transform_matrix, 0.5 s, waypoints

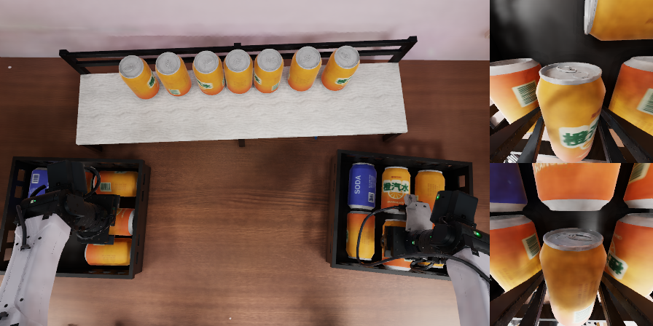R 258 -357 62, -6 2 -100, -10 -99 -2, 65. L 302 330 60, -7 -4 -100, 100 -2 -7, 66. Camera 297 -4 849, 19 2 -98, 1 -100 -1
right matrix: 0.993 -0.104 -0.060 0.258 -0.103 -0.994 0.022 -0.357 -0.062 -0.016 -0.998 0.062; gripper: 0.065
left matrix: 0.020 0.997 -0.068 0.302 0.999 -0.023 -0.037 0.330 -0.039 -0.067 -0.997 0.060; gripper: 0.066

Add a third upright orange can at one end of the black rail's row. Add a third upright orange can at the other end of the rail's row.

right matrix: 0.995 -0.103 0.010 0.272 -0.103 -0.995 -0.003 -0.361 0.010 0.002 -1.000 0.110; gripper: 0.025
left matrix: 0.029 1.000 0.004 0.317 0.999 -0.029 -0.016 0.340 -0.016 0.004 -1.000 0.109; gripper: 0.024
